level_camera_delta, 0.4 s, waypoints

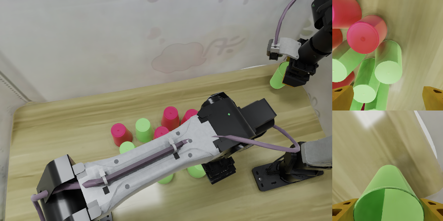R 360 591 373, -11 99 7, 34 -3 94, 58. L 102 572 117, 5 100 1, 43 -1 -90, 69. Camera 713, 0 92 38, 100 0 0

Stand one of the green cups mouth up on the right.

R501509491497501501490 L492516496498500506501
